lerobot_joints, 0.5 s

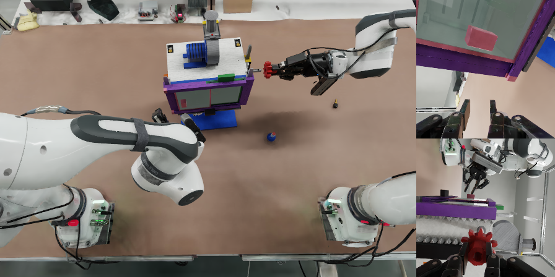R joints 12 6 -6 -138 91 89 120, 429 -202 325, -11 99 -1, -10 0 99, 24. L joints 63 1 -145 -143 67 98 -67, 292 194 250, 83 38 -42, -27 -39 -88, 27. Camera -51 23 935, 35 0 -94, 0 -100 -1
{"right_j1.pos": 11.7, "right_j2.pos": 5.8, "right_j3.pos": -6.3, "right_j4.pos": -137.9, "right_j5.pos": 90.7, "right_j6.pos": 89.0, "right_j7.pos": 120.1, "right_grip.pos": 28, "left_j1.pos": 63.5, "left_j2.pos": 0.6, "left_j3.pos": -145.3, "left_j4.pos": -142.9, "left_j5.pos": 67.4, "left_j6.pos": 98.1, "left_j7.pos": -67.4, "left_grip.pos": 32}

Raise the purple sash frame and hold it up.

{"right_j1.pos": 11.7, "right_j2.pos": 5.8, "right_j3.pos": -6.3, "right_j4.pos": -137.9, "right_j5.pos": 90.7, "right_j6.pos": 89.0, "right_j7.pos": 120.1, "right_grip.pos": 0, "left_j1.pos": 62.3, "left_j2.pos": -20.6, "left_j3.pos": -148.7, "left_j4.pos": -131.1, "left_j5.pos": 71.6, "left_j6.pos": 100.5, "left_j7.pos": -65.4, "left_grip.pos": 31}
